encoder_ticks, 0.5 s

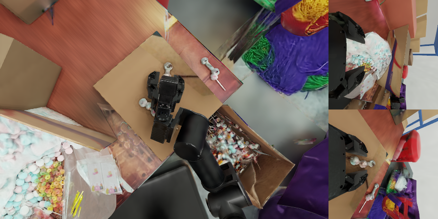R joints -18 -13 8 -108 -62 50 -74, 562 -277 79, 66 -39 -64, -50 -86 0, 53. L joints 25 26 74 -151 8 75 -87, 268 442 269, 76 -33 -57, -39 -92 2, 82. Camera 433 -155 841, 2 -9 -100, -36 -93 8
1838,1896,2143,816,1341,2620,1208,53,2330,2349,2889,334,2141,2903,1055,82

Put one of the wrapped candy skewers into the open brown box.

1837,1893,2148,820,1338,2614,1207,42,2330,2349,2889,334,2141,2903,1055,82
